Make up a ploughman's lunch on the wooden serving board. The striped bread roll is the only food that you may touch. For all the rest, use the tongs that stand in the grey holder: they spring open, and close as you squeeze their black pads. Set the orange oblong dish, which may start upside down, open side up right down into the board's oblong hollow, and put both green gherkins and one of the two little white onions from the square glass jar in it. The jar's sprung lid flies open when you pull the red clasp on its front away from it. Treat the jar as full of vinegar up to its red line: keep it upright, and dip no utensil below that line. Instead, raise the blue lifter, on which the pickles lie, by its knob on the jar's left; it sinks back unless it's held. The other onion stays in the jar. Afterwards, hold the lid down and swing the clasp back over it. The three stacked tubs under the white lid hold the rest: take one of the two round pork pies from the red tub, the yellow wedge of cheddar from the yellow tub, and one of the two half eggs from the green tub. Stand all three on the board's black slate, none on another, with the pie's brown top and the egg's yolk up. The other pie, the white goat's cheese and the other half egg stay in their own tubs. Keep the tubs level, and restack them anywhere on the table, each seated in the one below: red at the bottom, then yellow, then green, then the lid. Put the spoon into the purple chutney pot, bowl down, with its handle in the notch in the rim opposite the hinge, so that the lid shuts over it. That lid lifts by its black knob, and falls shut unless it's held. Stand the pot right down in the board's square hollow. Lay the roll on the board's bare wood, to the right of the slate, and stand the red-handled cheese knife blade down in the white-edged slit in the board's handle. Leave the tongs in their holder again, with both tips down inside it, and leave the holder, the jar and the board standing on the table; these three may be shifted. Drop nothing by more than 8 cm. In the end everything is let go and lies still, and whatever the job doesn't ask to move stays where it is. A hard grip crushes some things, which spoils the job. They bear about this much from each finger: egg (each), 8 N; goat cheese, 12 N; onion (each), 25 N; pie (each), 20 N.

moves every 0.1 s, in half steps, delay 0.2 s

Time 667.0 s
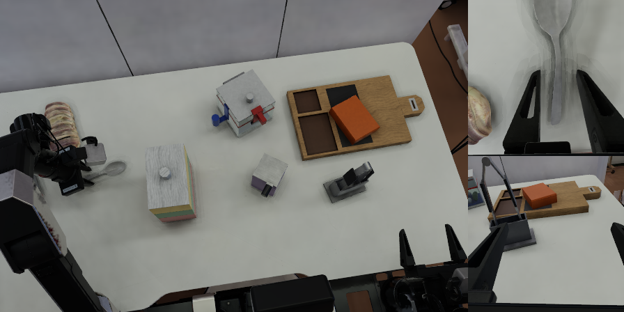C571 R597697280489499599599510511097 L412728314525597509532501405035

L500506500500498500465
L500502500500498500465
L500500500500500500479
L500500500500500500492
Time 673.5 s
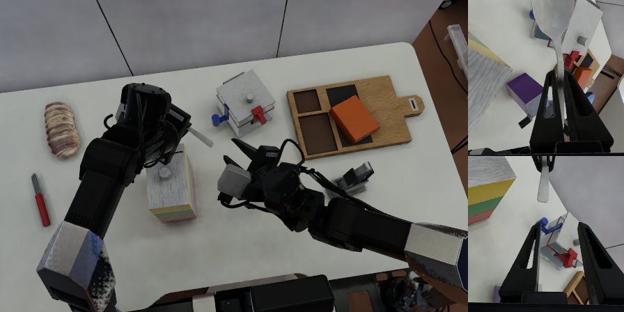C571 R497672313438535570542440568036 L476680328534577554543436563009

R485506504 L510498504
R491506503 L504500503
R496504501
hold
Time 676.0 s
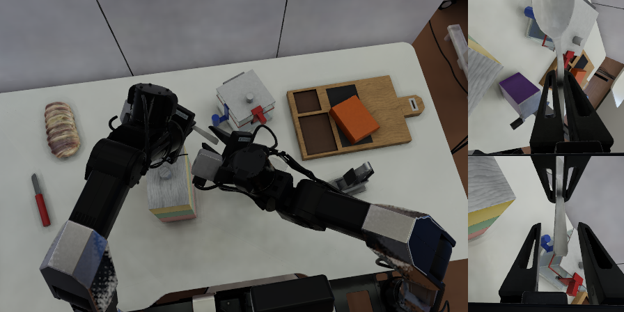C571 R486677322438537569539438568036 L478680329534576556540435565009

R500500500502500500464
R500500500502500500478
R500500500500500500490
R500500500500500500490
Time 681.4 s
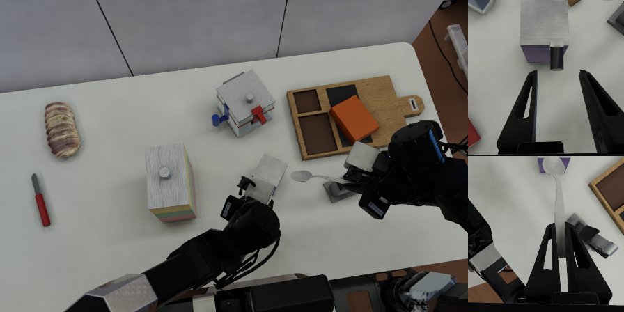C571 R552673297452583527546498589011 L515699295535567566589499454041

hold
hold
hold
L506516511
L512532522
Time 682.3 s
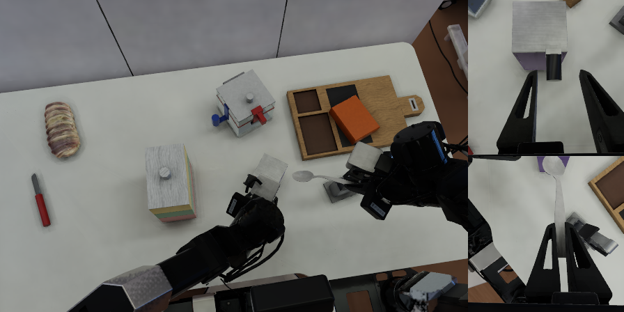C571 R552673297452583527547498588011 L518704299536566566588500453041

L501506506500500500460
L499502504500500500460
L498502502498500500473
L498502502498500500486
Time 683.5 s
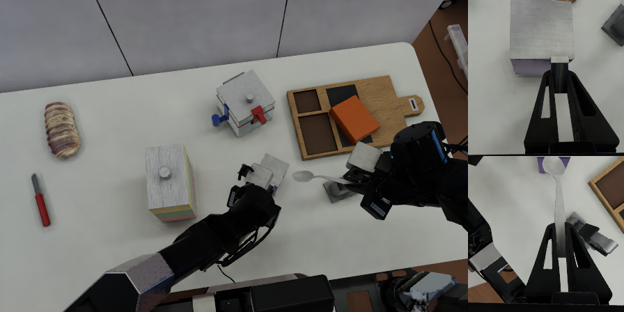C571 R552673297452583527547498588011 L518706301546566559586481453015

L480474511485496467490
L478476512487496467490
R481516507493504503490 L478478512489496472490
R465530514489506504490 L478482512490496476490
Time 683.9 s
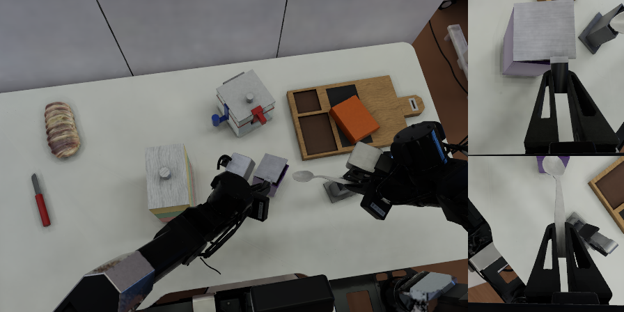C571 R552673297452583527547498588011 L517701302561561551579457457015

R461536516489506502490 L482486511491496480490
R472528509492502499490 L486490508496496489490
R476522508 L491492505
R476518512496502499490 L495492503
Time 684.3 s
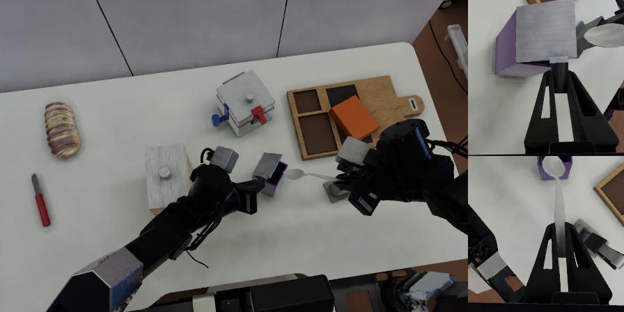C571 R548677299450583525550504586011 L514699304569555547572442461015

R476518512 L495494503
R480518511 L497494504
R483516507 L498494502
R485514507498502500490 L498496502
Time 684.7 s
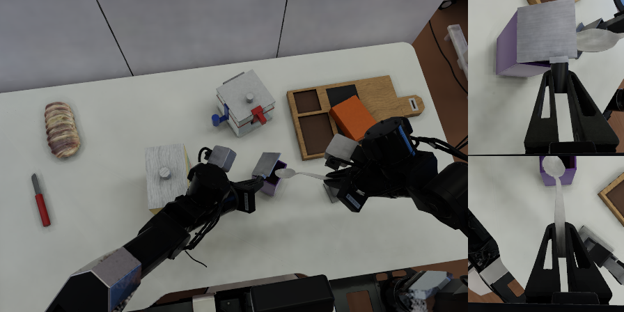C571 R544679300450583524551506586011 L513699304569554547572442462015

R485514507 L500496502
R485514507496502499490
R487512506
R491508505
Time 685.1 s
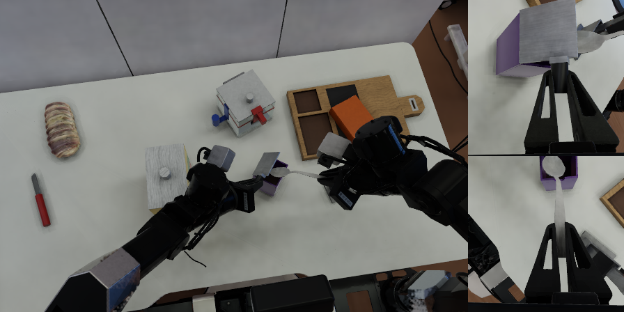C571 R542681301450583524551507586011 L513698304569554548572441462015

R495504503
R497502504
R497502504
R498502502
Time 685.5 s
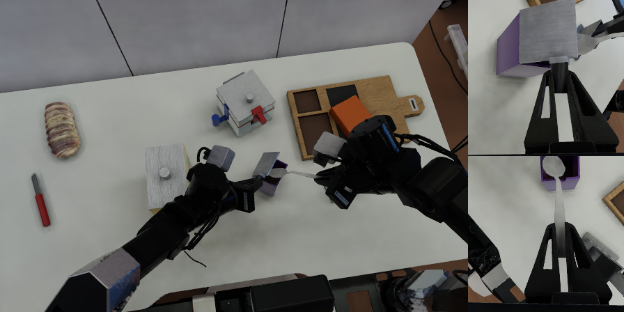C571 R540682302450584523552508585011 L513698304569554548572441462015

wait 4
R489518506497500491490
R480536513493500485490
R471550515487498482490
R469558515485498479490
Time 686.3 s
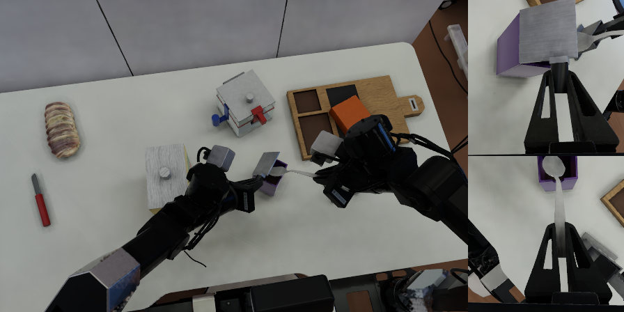C571 R540684303453585523553506585011 L513698304569554548572441462015

R473556514489500480490
R476550510491500484490
R481540505492498488490
R489524504495498493490
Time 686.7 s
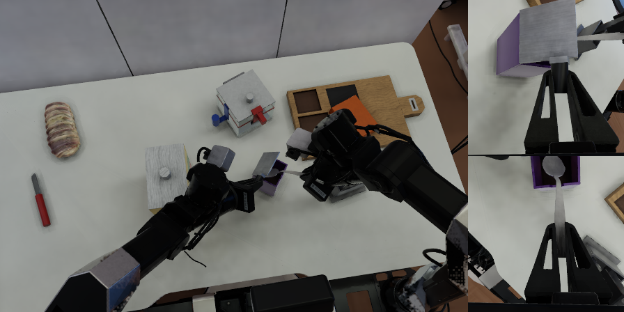C571 R535692306463591518554506584011 L513698304569554548572441462015

R491520503495500493490
R493518503497500493490
R491518503497498495490
R493518503497498495490
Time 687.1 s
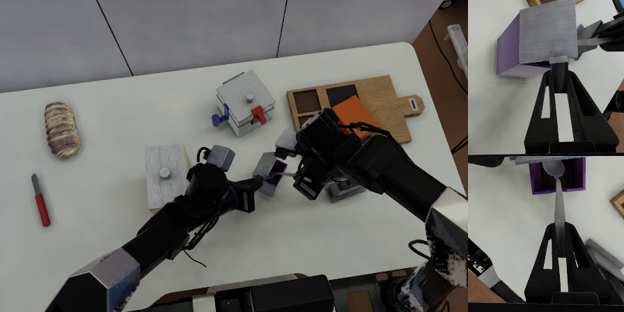C571 R533697307467593515554506584011 L513698304569554548572441462015

R493516503497500495490
R493514503497500493490
R494514501497500495490
R496510501
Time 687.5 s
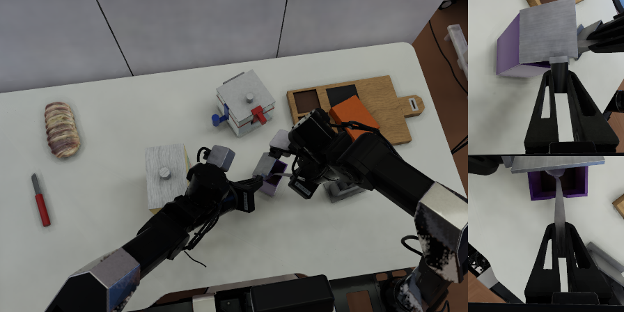C571 R531700307470594513554505584011 L513698304569554548572441462015

R498504500
hold
hold
hold
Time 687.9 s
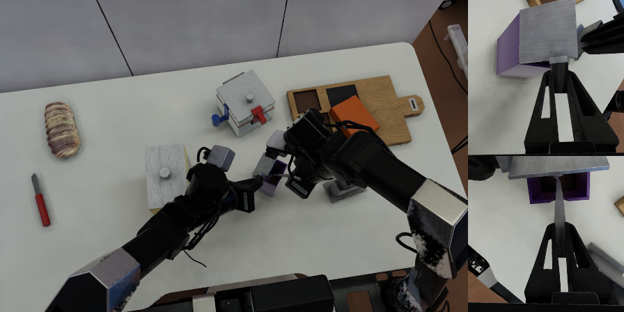C571 R531701308471595512554505584011 L513698304569554548572441462015

hold
R500500500500500500525
R500500500500500500525
R500500498500500500519
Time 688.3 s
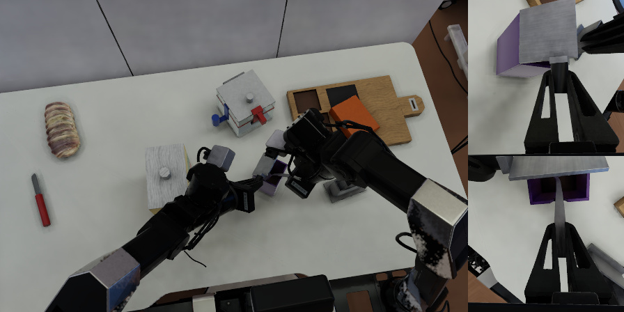C571 R530701308471595512554505584013 L513698304569554548572441462015

hold
hold
hold
hold
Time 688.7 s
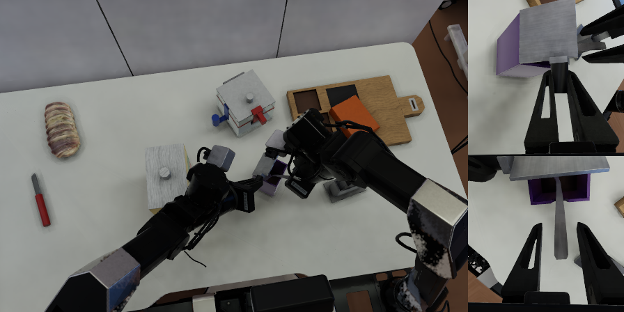C571 R530701308471595512554505584034 L513698304569554548572441462015

L511510494507500509490
L522520488511500520490
R515480493508500514500 L529528483514504527490
R531458485516500527500 L529534485512504526490
R542442481518496536500 L522538488512502526490
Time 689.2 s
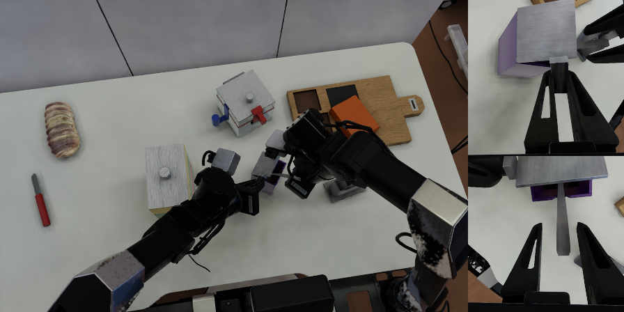C571 R530701307471595512553506584034 L515700303564557552577450461015

R543436487522492538500 L518540489514502527490
R528462501517484529540 L505526495511518520490
R515486509511478518540 L494510497507532515490
R505506519507478509540 L485502504506536511490
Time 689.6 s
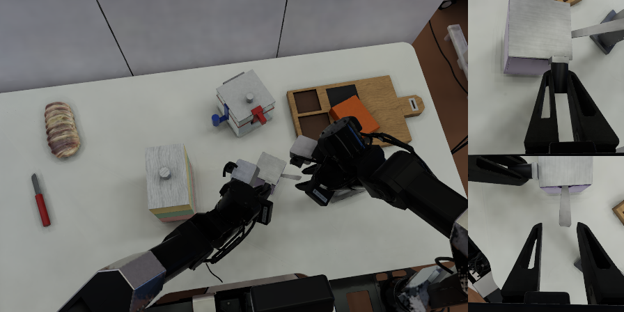C571 R535694304451585518546508588040 L518706302554562556583469455015

R500516522503476507521 L481504505506536511490
R496522524501474506509 L481502507508534512490
R496526526501476506500 L480502511508534512490
R496524526501476504500 L480502513510534510490
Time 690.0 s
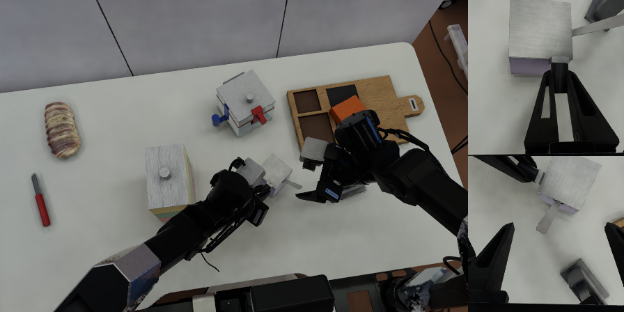C571 R535694306441580512527506596087 L517707302562564545570479432015

R496524526501474504500 L481502515510532510490
R494524525501474506500 L483504517511532508490
R493526527501476506500 L485502518511534508490
R494526525501474504500 L484504520511534506490
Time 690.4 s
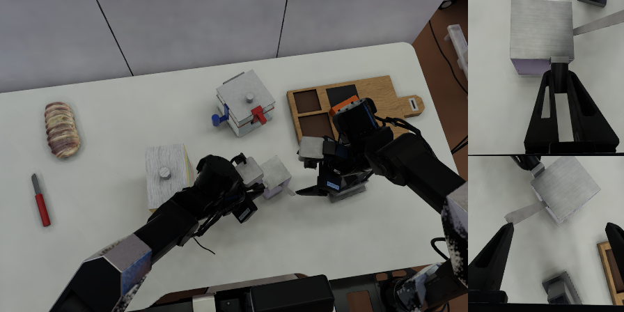C571 R534697309436577502507503600087 L514707303568566534552490415015

R494526525501474504500 L486504520511532506490
R492530525499474504500 L491504515508518503528
R490534523499474504500 L494504509502504500528
R489532518497482504500 L486490500500500500522
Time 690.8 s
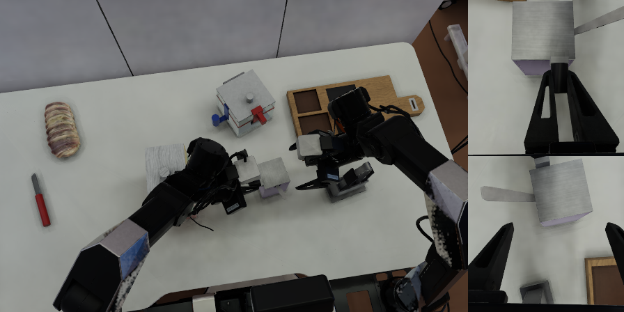C571 R532700312433574491487500599087 L512707305571566523531500405017

R492528513498490502500 L477478494
R492520509500494502500 L475472494
R493512507500494502500 L478468496
R495510505 L485474495
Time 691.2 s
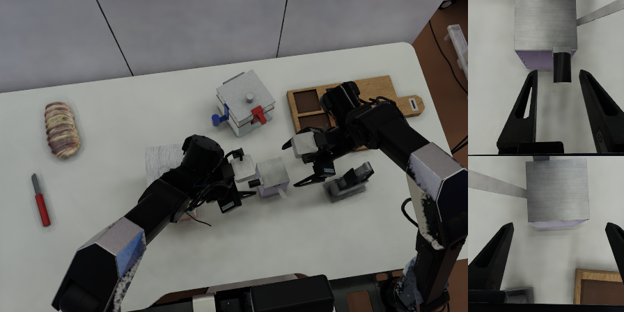C571 R530705315434573483476500597087 L509706305571567522530500405041

R495508505500496500500 L487482496
R495508503500496502500 L489482496
R495506503500496502500 L488484498
R497508504500496500500 L488484498
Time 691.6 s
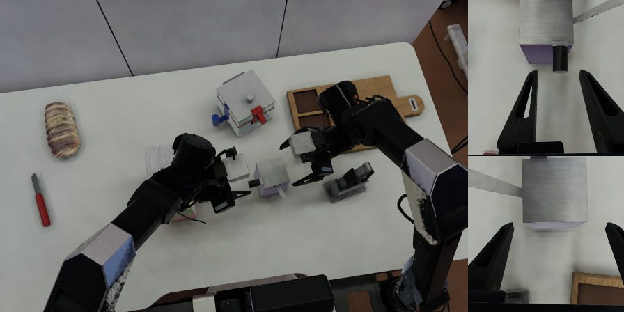C571 R529707315434572482473500596087 L506702304571567523530500405041

R497506504502496500500 L489482496
R497504504 L492486497
L498490500
hold
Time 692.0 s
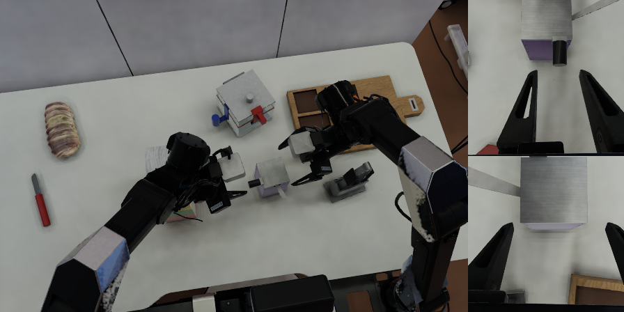C571 R529707316434572481471499596087 L504700303571567523530500405041

hold
hold
hold
hold
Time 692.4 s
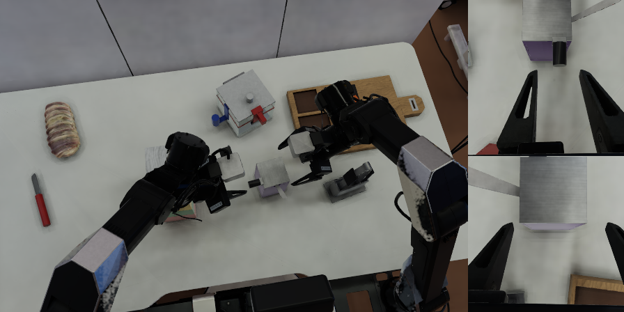C571 R529708316434572481471499596087 L504699303571567523530500405041

hold
R493516491
R487532482
R474546475
R467546478
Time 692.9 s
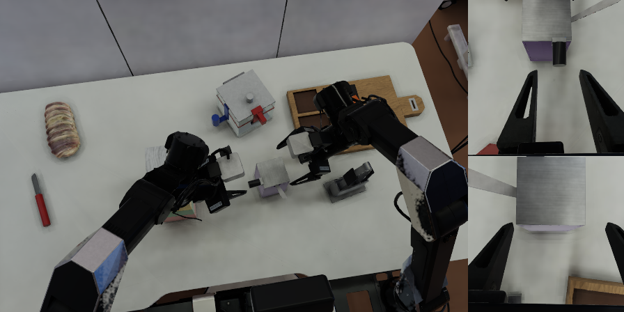C571 R528710316433572481471498596087 L504699303571566523530500405041

R476532484
R488520488
R495514495
R498508498498500500460
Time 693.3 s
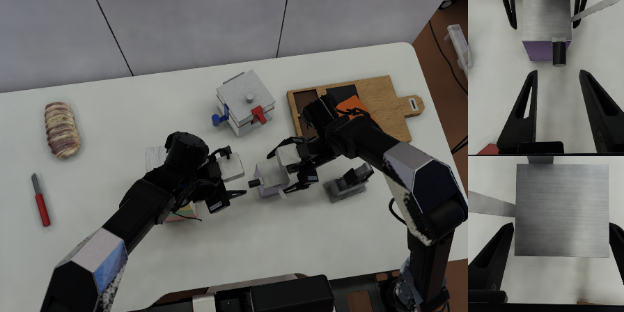C571 R523716313433572480470498595087 L504699303571566523530500405041

R500506498498500500460
R502504498498502500472
R502504500500502498487
R502502500500500498487
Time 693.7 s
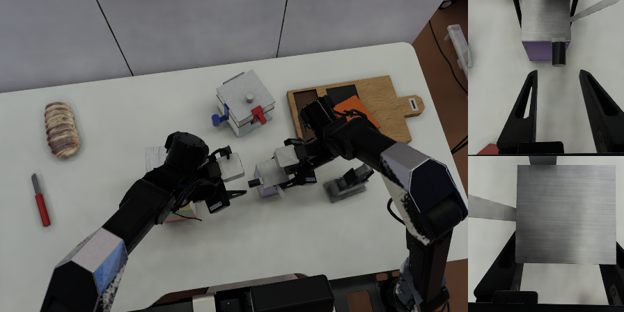C571 R522717312433572480470499595060 L504699303571566523530500405041

R502502498500500498487
R502468500
R502432500
R498438502
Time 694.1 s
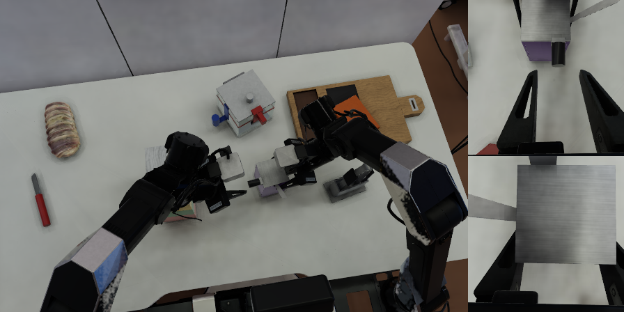C571 R523717312434572480470499596060 L504699303571566523530500405041

R491456507505500509490
R494476501503500507490
R496482499501500506490
R496482499503500507490
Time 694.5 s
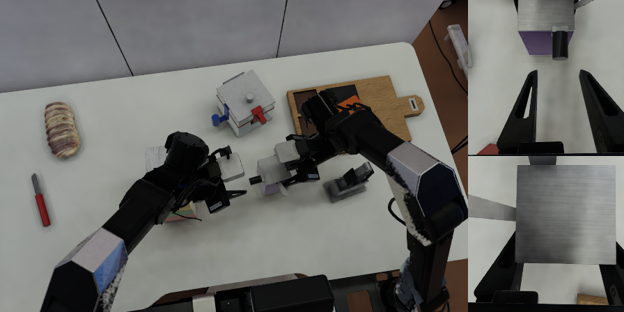C571 R523712312436574480471501596060 L504699303571566523530500405041

R496482499503500507490
R498484500
R498490500
R498494500
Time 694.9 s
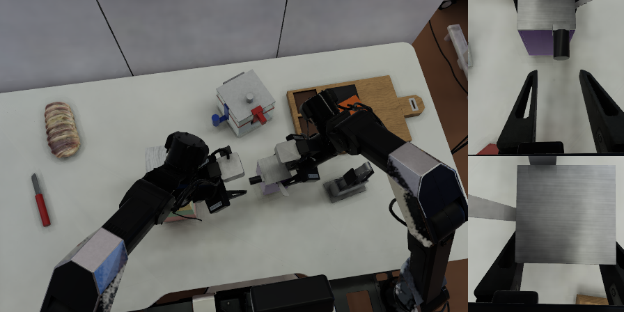C571 R523710312434573480471500596060 L504699303571566523530500405041

hold
hold
hold
hold
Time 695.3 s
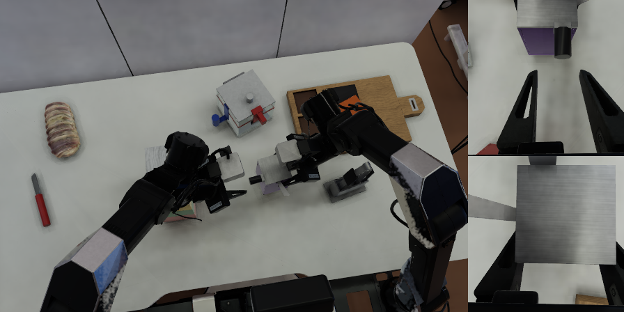C571 R523709312434572480471499596060 L504699303571566523530500405041

hold
R507498519500516498490 L495498503
R516498537501532496490 L489494506500496500500
R522496546503538494490 L486492510
R526494549503540494490 L486492510500494502500
R524492549505540497490 L486492512
R524492549505540497490 L486492512500494500500
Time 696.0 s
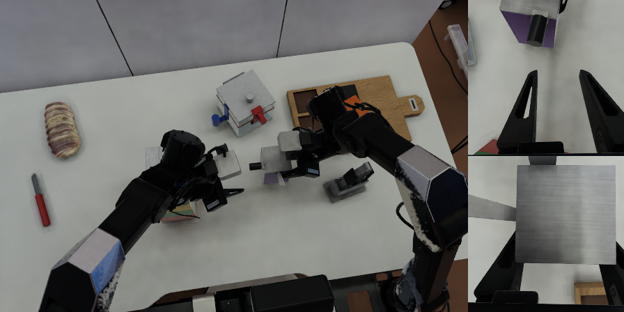C571 R525709318433574493491501600060 L502698304571566524531501405041

R524492547505540495490 L486492512
R524494549505540495490 L486494510500496500500
R522492548505540495490 L486492510500494500500
R524494549505540495490 L486492510
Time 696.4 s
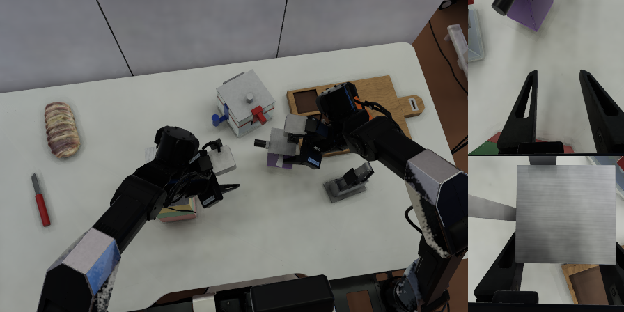C571 R529708328436576513519500598060 L499697306570567526534501406041

R524494551505540495490 L486492510500496500500
R524494551505540495490 L486492510500494500500
R522492550505540495490 L488492510
R519492554505540495490 L488492510500494502500
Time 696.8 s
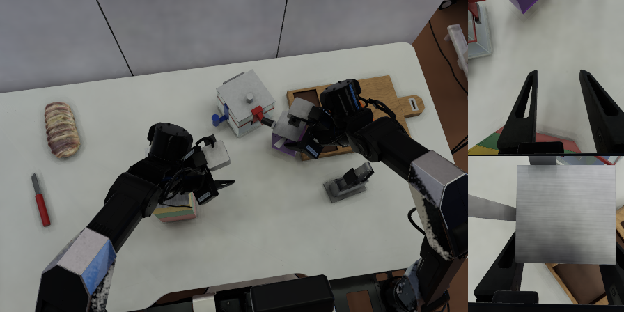C571 R533707336445578530546498589060 L497695308569567528537501407041

R519494554505540495490 L486492512500494502500
R519498554505540495490 L486494510498494500500
R521500552503540492490 L486494510
R519500552503540492490 L486494510498494500500
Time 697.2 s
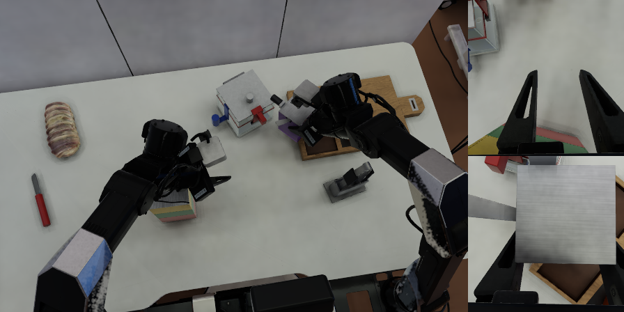C571 R537705345457578545569496572060 L495693310568567530539501408041

R519500552503540492490 L486494510
R517500552503540492490 L486496510500494502500
R518502550501538492490 L488496512
R513504545501532494490 L490496509
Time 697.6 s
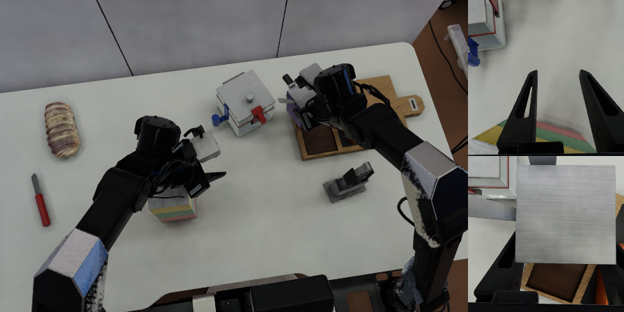C571 R542704354474579556587493550060 L492692311567567532542500409041

R510506536503524494490 L490498509500496500500
R509512530503518494490 L493500507
R508516522501516494490 L493502505
R509516520501514494490 L495502505
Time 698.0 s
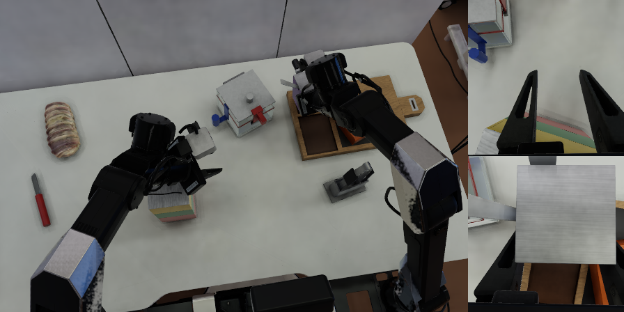C571 R544704361487579560594491532060 L490690313567567533544501410041

R507514517503512494490 L495500503498498500500
R507512517503512496490 L497500504
R507510517503512496490 L495502503
R507508515503510494490 L497502504498498502500
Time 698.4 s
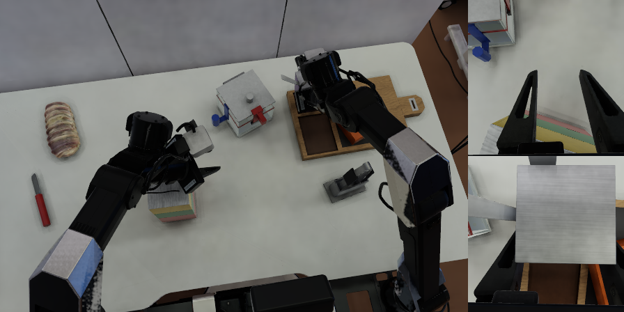C571 R546706363493579560597490524060 L489689313566567534545501411041

R506506511503506494490 L499504504
R505504507 L500506502
R503500505 L502508502
R503498505 L502508502
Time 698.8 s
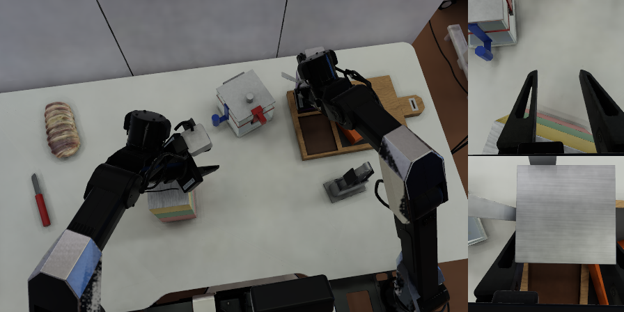C571 R546708365496579561597489520060 L489689314566567534545501411041

R505498505 L500508502
R505498505 L500506500
R503500505
R502500502
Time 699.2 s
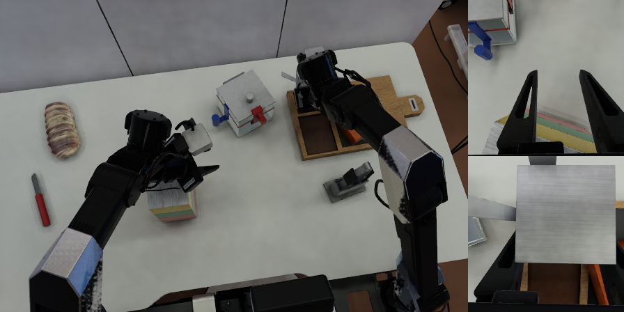C571 R546708365497579561597489519060 L489689314566567534545501411041

hold
hold
hold
hold
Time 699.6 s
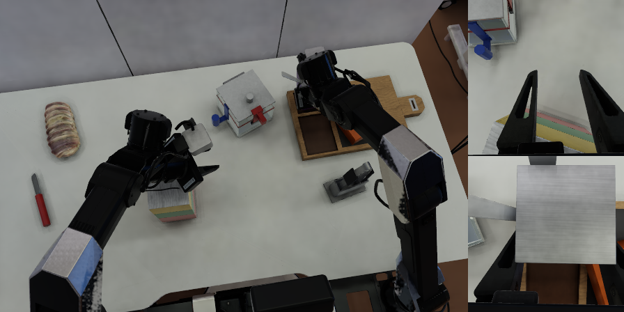C571 R547708366498579562597488519060 L489689314566567534546501411041

R498514498
R497530495
R499526494
R501516494
R500508498
R496506501
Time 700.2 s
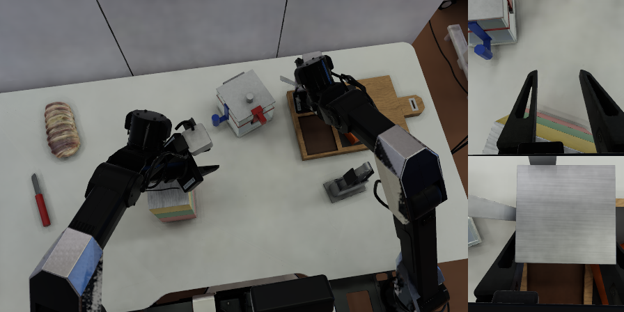C571 R546712365498579562597488519060 L489689314566567534546501411041

R489504506
R493508503503500505490
R500514498508500512490
R507512495508500514490
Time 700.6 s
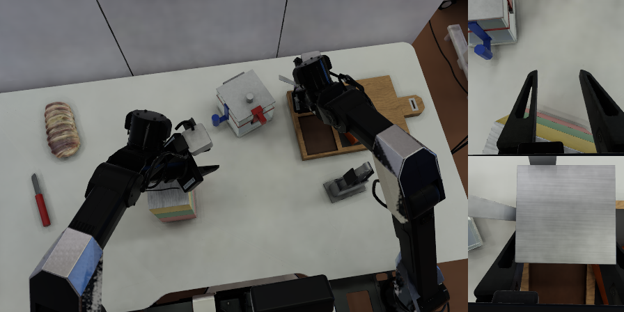C571 R545712366498578563598488518060 L489689314566567534546501411041

R510512491506498513490
R510514490506498515490
R510514488506498515490
R508512491503498509490
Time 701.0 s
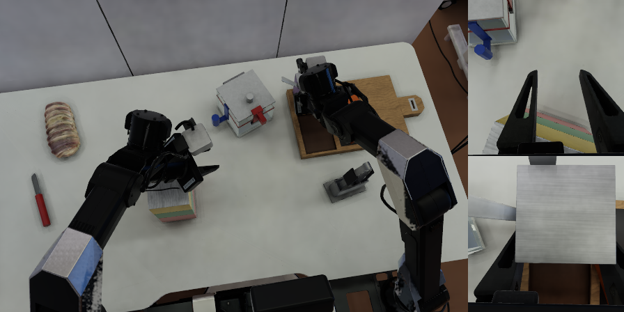C571 R546713366492573568598494518060 L489689314566567534546501411041

R505510493
R503510494
R503512494
R503512494
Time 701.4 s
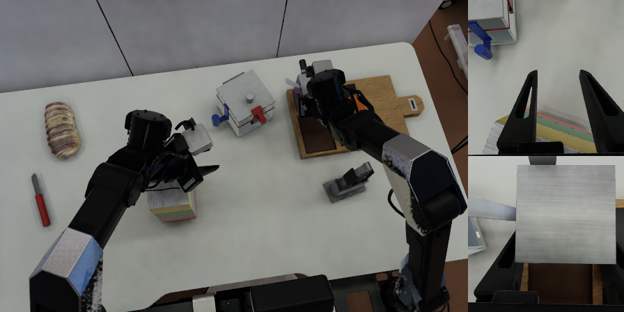C571 R547713365488570571598499518060 L489689314566567534546501411041

R503510494
R503508494
R501508496
R501506496
